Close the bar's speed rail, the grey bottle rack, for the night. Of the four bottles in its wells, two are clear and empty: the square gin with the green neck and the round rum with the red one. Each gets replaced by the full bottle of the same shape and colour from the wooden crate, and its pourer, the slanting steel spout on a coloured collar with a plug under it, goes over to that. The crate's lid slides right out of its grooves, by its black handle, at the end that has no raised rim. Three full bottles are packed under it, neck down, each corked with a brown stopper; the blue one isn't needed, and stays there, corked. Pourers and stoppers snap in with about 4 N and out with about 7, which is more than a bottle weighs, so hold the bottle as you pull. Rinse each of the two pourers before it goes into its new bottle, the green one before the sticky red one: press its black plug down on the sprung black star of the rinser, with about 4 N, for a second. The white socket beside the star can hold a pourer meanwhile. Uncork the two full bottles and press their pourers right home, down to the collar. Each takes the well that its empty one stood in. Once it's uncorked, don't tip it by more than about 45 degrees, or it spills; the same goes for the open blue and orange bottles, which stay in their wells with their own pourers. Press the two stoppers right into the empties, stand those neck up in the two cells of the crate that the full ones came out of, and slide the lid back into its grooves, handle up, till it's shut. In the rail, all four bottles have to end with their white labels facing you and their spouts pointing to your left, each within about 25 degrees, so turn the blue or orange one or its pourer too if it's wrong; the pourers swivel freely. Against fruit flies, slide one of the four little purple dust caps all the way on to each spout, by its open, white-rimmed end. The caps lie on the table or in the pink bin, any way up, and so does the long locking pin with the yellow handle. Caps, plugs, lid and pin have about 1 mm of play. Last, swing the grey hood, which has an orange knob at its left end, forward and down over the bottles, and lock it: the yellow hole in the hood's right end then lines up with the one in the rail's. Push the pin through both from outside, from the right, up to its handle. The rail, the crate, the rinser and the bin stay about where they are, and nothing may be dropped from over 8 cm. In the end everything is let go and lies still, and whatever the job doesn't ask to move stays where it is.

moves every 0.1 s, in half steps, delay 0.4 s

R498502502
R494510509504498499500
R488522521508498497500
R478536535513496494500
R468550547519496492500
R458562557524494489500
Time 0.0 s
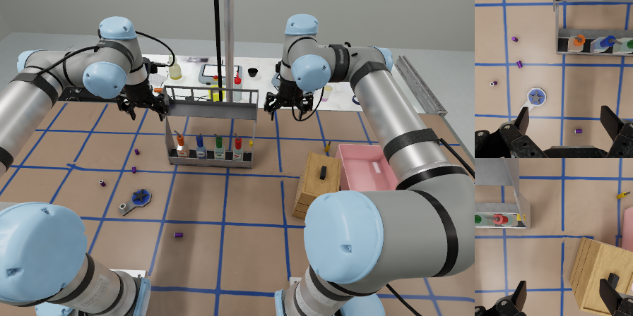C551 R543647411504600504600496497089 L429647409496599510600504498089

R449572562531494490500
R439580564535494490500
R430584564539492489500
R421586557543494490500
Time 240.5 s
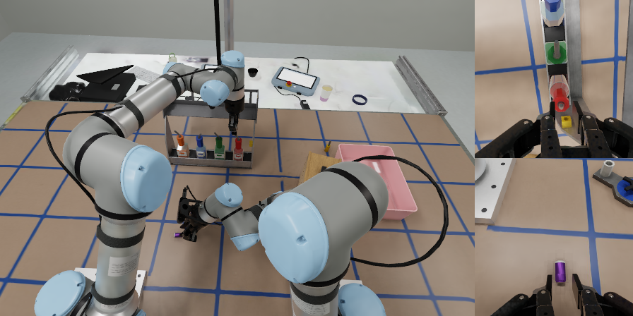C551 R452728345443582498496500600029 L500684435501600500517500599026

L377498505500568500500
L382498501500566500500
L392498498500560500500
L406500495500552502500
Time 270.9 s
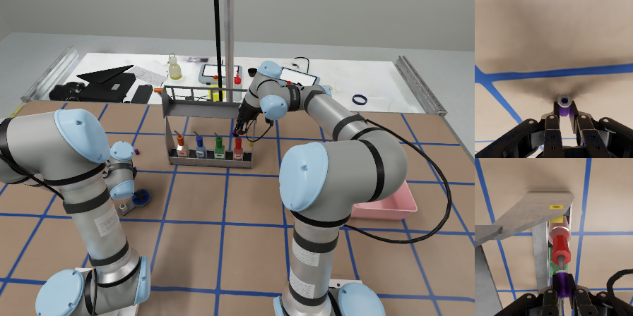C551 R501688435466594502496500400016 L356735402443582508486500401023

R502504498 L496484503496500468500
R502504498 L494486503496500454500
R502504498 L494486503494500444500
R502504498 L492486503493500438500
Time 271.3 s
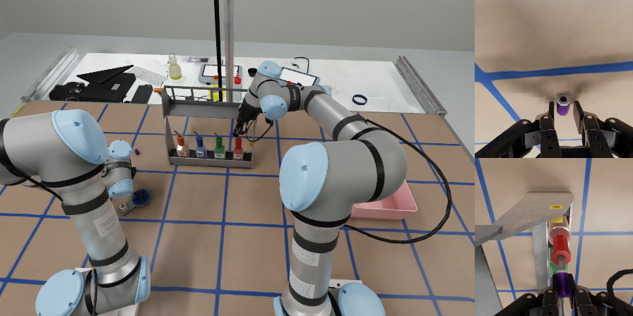C551 R501688435466594502496500400016 L357734402446584507486500401028

R502504498 L492486503492500434500
R502504498 L492486501492500434500
R502504498 L494484501492498434500
R502504498 L494486501495498450500
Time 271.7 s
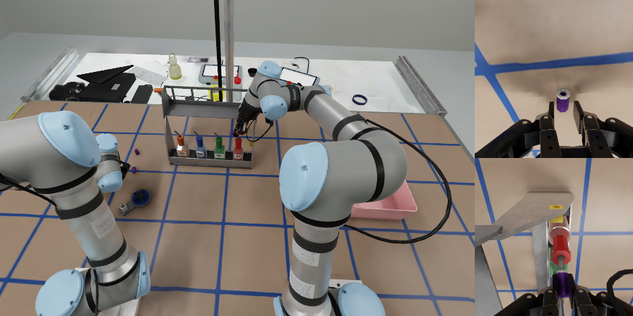C551 R501688435466594502496500400016 L356733402460592505486500401028

R502504498 L494486503495498452500
R502504498 L494486503496498454500
R502504498 L494488503496500458500
R502504498 L496488503496500458500
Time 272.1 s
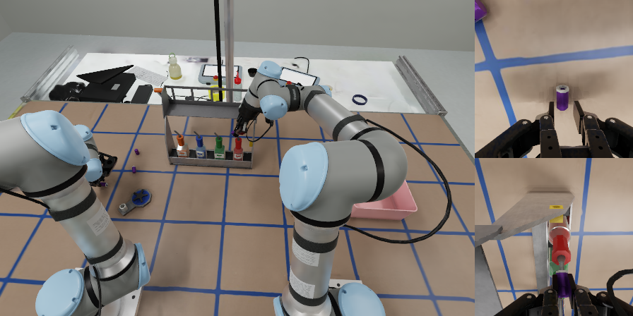C551 R501688435466594502496500400016 L355732402487599501486499401028

R502504498 L496490501494500458500
R502504498 L496490501495500460500
R502504498 L496492501496500466500
R502504498 L496492503496500468500
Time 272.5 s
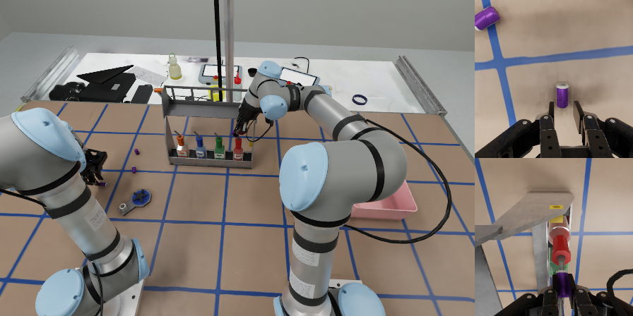C551 R501688435466594502496500400016 L355731402504600499486500401028

R502504498 L496492503496500468500
R502504498 L496492503496500466500
R502504498 L496492501496498468500
R502504498 L496492501496498466500
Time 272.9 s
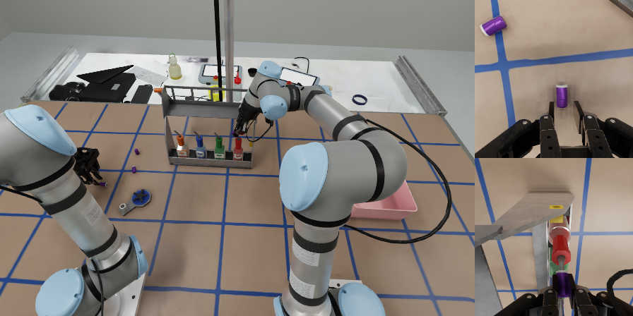C551 R501688435466594502496500400016 L355730402520598497486500401028

R502504498 L494490501496498466500
R502504498 L494490501495500464500
R502504498 L494492501496500470500
R502504498 L496492501496500470500
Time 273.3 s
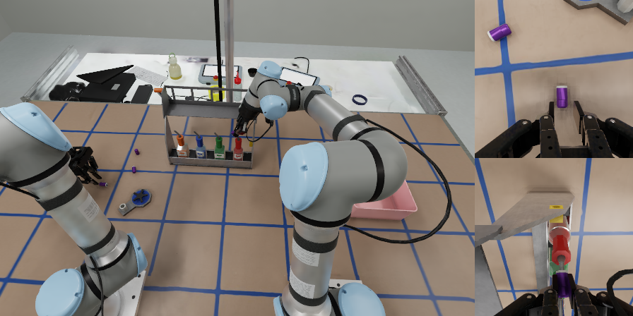C551 R501688435466594502496500400016 L354729402535594495486500401028

R502504498 L496492503497500472500
R502504498 L496494503498500478500
R502504498 L496494503499500486500
R502504498 L498496502499500492500
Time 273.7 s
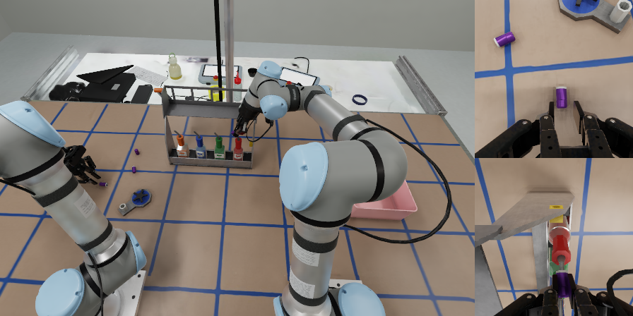C551 R501688435466594502496500400016 L354729402548588493486500401028

R502504498
R502504498
R502504498
R502504498
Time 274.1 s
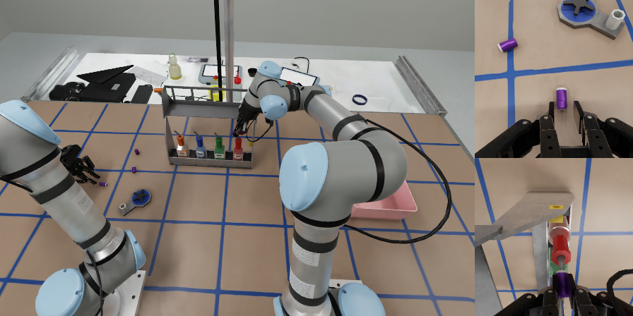C551 R501688435466594502496500400016 L354728402556583492486500401028

R502504498
R502504498
R502504498
R502504498
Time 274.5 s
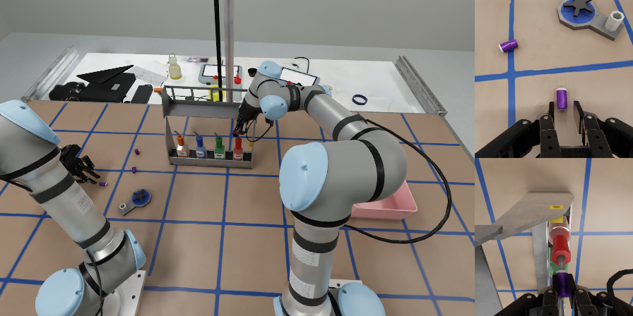C551 R501688435466594502496500400016 L353728403556582492486500401028

R502504498
R502504498
R502504498498500500514 L506508499
R502504498498500500513 L512516498500498500500
R502504498498500500513 L518524497
R502504498500500500513 L524530496
R504492499500500500510 L526534495
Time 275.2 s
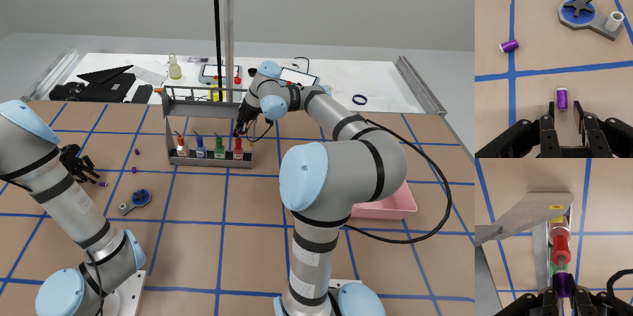C551 R501688435466594502496500400016 L353728403557582492486500401028

R506478499 L526534495
R508466499 L522530496
R508456499 L518524497
R510450498 L514518497
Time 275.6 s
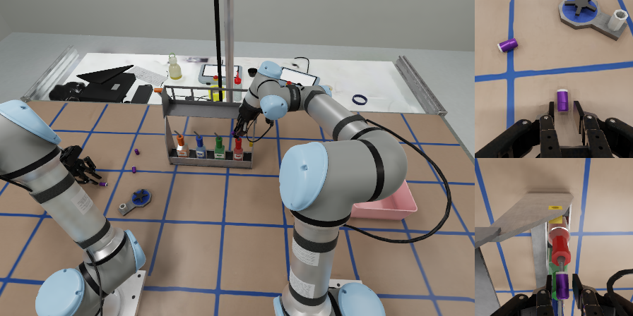C551 R501688435465594501496500400029 L354729403556582492487500401028

R509448496 L510512498
R513450494 L508508499
R517450491 L506506499
R520454486 L506504499
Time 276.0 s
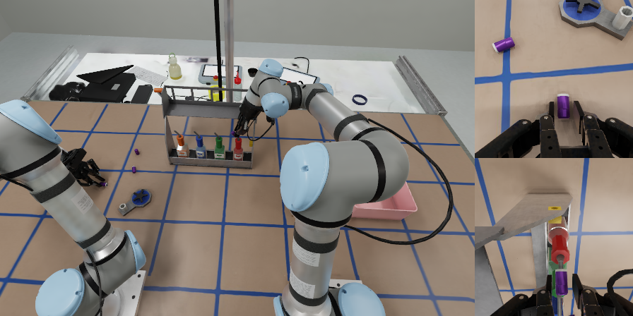C551 R502687434465594501496499400029 L357733402556582492487500401028

R521456484 L504504499
R523456481 L502502500500500500472
R523458480 L502502500500500500472
R525460479 L500500500500500500472
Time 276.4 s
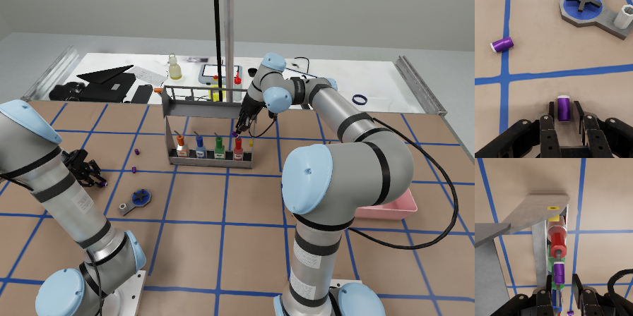C551 R504681434465594501496499400029 L358734402556582492487500401028

R524462477
R524462477 L500488500500500500483
R524462477 L500476500500500500484
R524462477 L500466500500500500484
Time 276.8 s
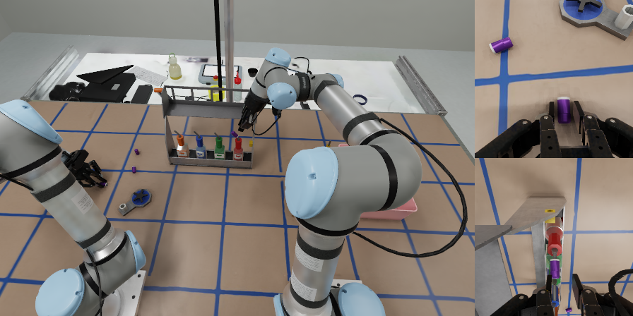C551 R506676432465594501496500400029 L358735402557582492487500401022

R524462477 L498456502502500500484
R524462477 L500452500
R524462477 L504452497
R519470482 L503458495
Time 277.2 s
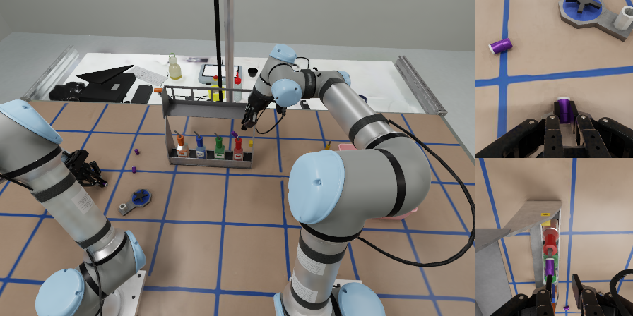C551 R509671429465594501496500400029 L359734402557582492487499401016

R512478488 L505466495
R507486493 L505474495
R503492495 L505480495
R502494498 L505484495
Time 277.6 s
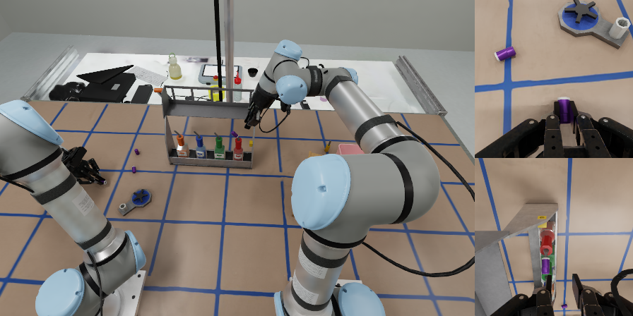C551 R512667427465594501496500400029 L359729401557582492487500401016

R502496498 L505486495
R500496498 L506488497
L506488497
L504488497
